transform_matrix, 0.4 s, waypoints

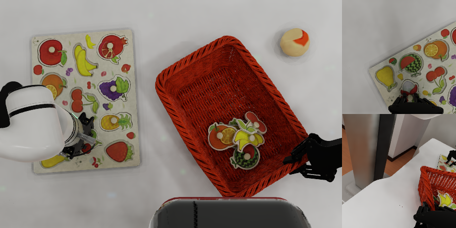R 174 -174 80, -19 72 -67, 81 51 31, 14. L 226 230 21, -2 0 -100, 90 -44 -2, 20. Camera 139 39 851, 17 2 -99, 1 -100 -2
right matrix: -0.559 0.806 -0.195 0.174 0.479 0.506 0.718 -0.174 0.677 0.308 -0.669 0.080; gripper: 0.014
left matrix: 0.441 0.897 -0.021 0.226 0.897 -0.441 -0.003 0.230 -0.012 -0.018 -1.000 0.021; gripper: 0.020

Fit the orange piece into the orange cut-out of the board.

right matrix: -0.561 0.807 -0.186 0.174 0.482 0.501 0.718 -0.174 0.673 0.313 -0.670 0.080; gripper: 0.010
left matrix: 0.497 0.868 -0.017 0.226 0.868 -0.497 -0.005 0.225 -0.013 -0.012 -1.000 0.046; gripper: 0.019
